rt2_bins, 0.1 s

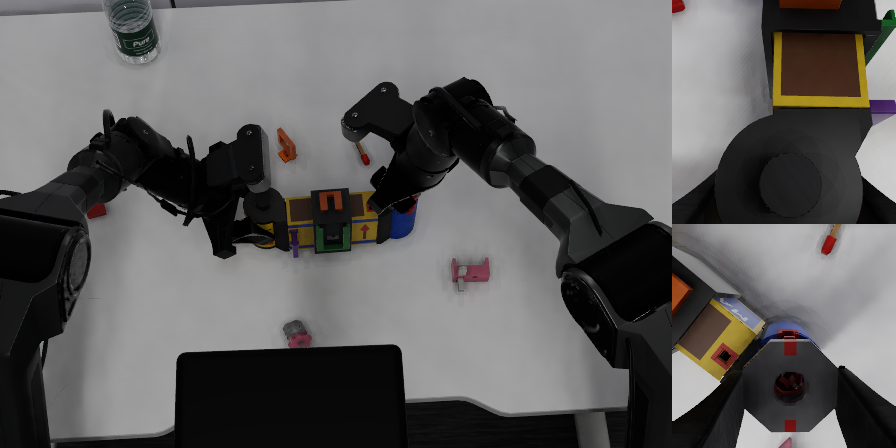R 374 -90 102, 19 17 -97, 68 -73 0, 48. L 370 79 41, 2 -61 -79, -100 -4 0, 49. Camera -193 17 1144, 45 -2 -89, -5 -100 0

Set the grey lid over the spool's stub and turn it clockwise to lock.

0 128 128 128 128 128 128 163 128 128 128 128 128 128 161
